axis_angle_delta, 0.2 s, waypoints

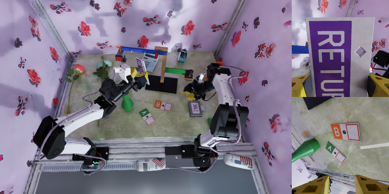R 273 -245 175, 12 61 -78, -42 -69 -60, 28. L 311 2 341, 66 -74 16, -74 -60 30, 60. Camera -188 -22 942, 51 1 -86, -2 -100 -2

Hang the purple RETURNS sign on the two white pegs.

right position: -1.5 -4.3 -2.6; rotation: -0.93 0.02 0.36 11.3; gripper: 2.7
left position: 2.0 -0.3 -1.8; rotation: -0.33 0.88 0.34 11.9; gripper: 5.0
